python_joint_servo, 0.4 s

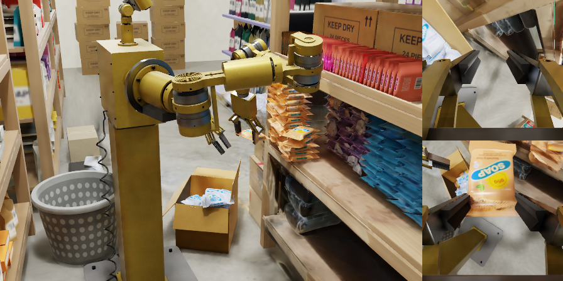R joints 8 59 10 -115 81 82 74, 355 -131 104, 29 38 -88, 49 -85 -21, 67. L joints 74 61 -52 -121 -29 67 -89, 404 187 -62, 38 -61 -69, 24 -65 72, 44. Camera -385 -1592 687, 35 87 -34, 93 -38 0
right.servo_j([0.138, 1.036, 0.175, -2.009, 1.420, 1.423, 1.287])
right.gripper.move(0.067)
left.servo_j([1.299, 1.073, -0.910, -2.105, -0.506, 1.164, -1.549])
left.gripper.move(0.044)

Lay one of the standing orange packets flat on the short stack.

right.servo_j([0.382, 0.964, 0.201, -1.969, 1.689, 1.594, 1.095])
right.gripper.move(0.025)
left.servo_j([1.289, 1.078, -0.907, -2.099, -0.517, 1.175, -1.556])
left.gripper.move(0.045)
